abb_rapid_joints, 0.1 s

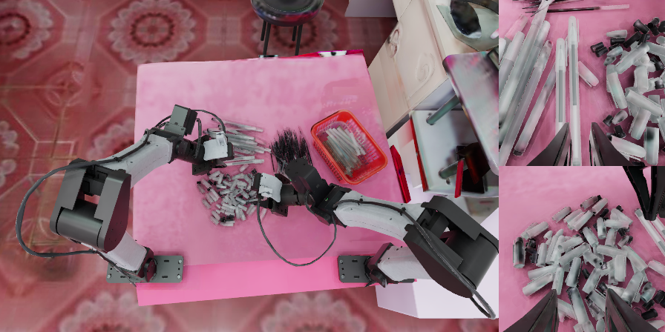R joints 48 90 32 17 -27 -22, 190 15 62, 11 80 -59, 99 -13 0, 37. L joints -17 101 54 -26 37 62, 296 111 45, 4 -64 -77, -100 -8 1, 17. Camera 0 40 862, 33 -1 -94, 0 -100 1
T_ROB_R: MoveAbsJ [47.9,90.4,31.8,16.9,-27.5,-22.0], vmax, fine, tool0;
T_ROB_R: g_MoveTo 36.9;
T_ROB_L: MoveAbsJ [-17.3,101.4,54.1,-26.0,36.9,62.1], vmax, fine, tool0;
T_ROB_L: g_MoveTo 16.9;

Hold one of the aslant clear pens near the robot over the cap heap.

T_ROB_R: g_MoveTo 36.2;
T_ROB_L: MoveAbsJ [-18.8,103.5,52.9,-20.9,35.5,58.7], vmax, fine, tool0;
T_ROB_L: g_MoveTo 15.6;
